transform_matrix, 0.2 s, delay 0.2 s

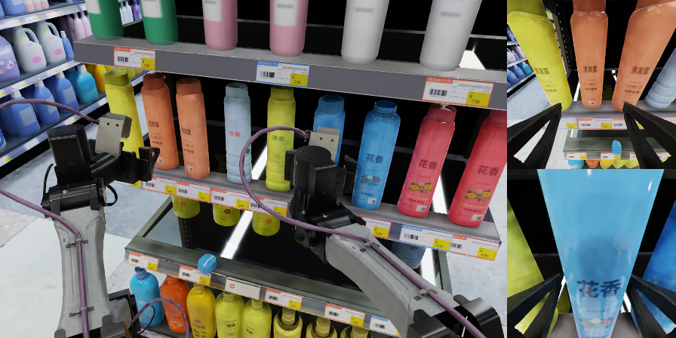R 335 -99 374, 100 -1 -2, -1 -100 0, 84. L 234 286 378, 99 0 -14, 0 -100 0, 84. Camera -325 -160 765, 80 26 -55, 31 -95 0
right matrix: 0.019 -0.005 1.000 0.335 0.004 -1.000 -0.005 -0.099 1.000 0.004 -0.019 0.374; gripper: 0.084
left matrix: 0.143 0.005 0.990 0.234 0.004 -1.000 0.004 0.286 0.990 0.004 -0.143 0.378; gripper: 0.084

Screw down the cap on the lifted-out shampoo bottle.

right matrix: 0.018 -0.014 1.000 0.335 0.004 -1.000 -0.014 -0.100 1.000 0.004 -0.018 0.375; gripper: 0.016
left matrix: 0.250 -0.013 0.968 0.212 0.003 -1.000 -0.015 0.250 0.968 0.007 -0.250 0.374; gripper: 0.085
